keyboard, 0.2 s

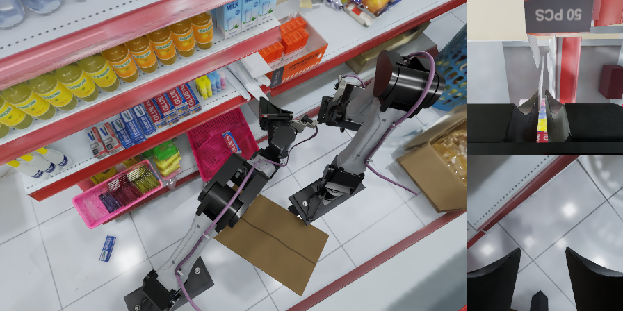R 373 829 462, 11 78 62, 98 0 -17, 61. L 99 668 437, -1 0 100, -1 100 0, 7. Camera 1154, 0 94 34, 100 0 0

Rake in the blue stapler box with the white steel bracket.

L> f1 x7
